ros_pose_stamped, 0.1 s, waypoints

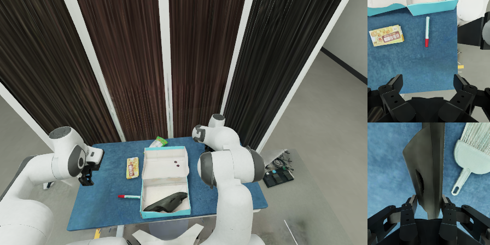R 608 -263 106, -2 7 -100, -92 -39 -1, 40. L 325 349 327, 1 0 -100, -100 1 -1, 85. Camera -72 -66 1127, 68 -2 -73, -2 -100 1
right_pose: {position: {x: 0.6081, y: -0.2632, z: 0.1057}, orientation: {x: -0.832, y: 0.554, z: 0.029, w: 0.024}}
right_gripper: {position: 0.0396}
left_pose: {position: {x: 0.3245, y: 0.3489, z: 0.3274}, orientation: {x: -0.703, y: 0.711, z: -0.004, w: 0.002}}
left_gripper: {position: 0.0849}

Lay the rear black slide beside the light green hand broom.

right_pose: {position: {x: 0.6079, y: -0.2640, z: 0.1061}, orientation: {x: -0.832, y: 0.554, z: 0.029, w: 0.024}}
right_gripper: {position: 0.0747}
left_pose: {position: {x: 0.3244, y: 0.3487, z: 0.3270}, orientation: {x: -0.704, y: 0.711, z: -0.004, w: 0.002}}
